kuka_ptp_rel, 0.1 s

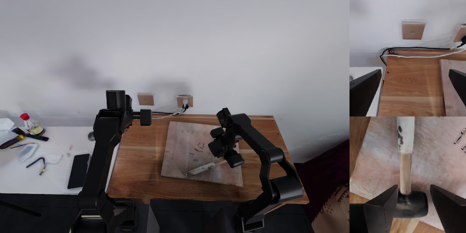R joints 13 92 69 -68 0 -99, 269 -170 95, -1 1 -100, 93 38 -1, 42. L joints 1 69 73 -45 1 0, 348 235 276, 76 0 -66, 0 -100 1, 86. Camera -118 47 838, 63 1 -77, 2 -100 0

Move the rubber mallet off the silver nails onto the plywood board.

R: PTP_REL {A1 -0.26, A2 -0.51, A3 -0.44, A4 -0.07, A5 -0.01, A6 -0.30}
R: GRIP(41.3)
